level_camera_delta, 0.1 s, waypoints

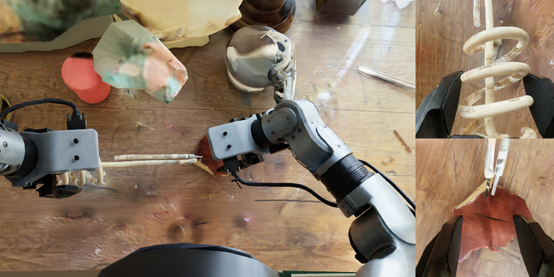R 57 675 117, -59 79 -17, -27 1 96, 45. L -159 572 76, 34 94 0, 10 -4 -99, 55. Camera 689, 6 98 21, 100 -6 0

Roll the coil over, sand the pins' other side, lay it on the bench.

R503503498498501499499 L506500500500500499496
